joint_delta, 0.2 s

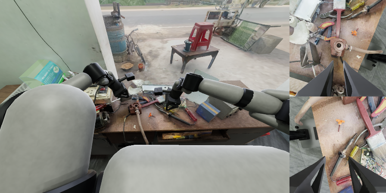R joints -38 46 -54 -126 -10 64 -66, 439 -72 137, -1 24 -97, 99 -10 -4, 51. L joints -20 63 -19 -132 17 59 -54, 485 171 178, 18 -43 -89, -90 -44 3, 21. Torso joints 678. Base. Camera 64 58 606, 69 1 -72, 1 -100 0

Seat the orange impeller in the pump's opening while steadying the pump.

R472352425608450624516501 L540451504549515500552479 B500500499
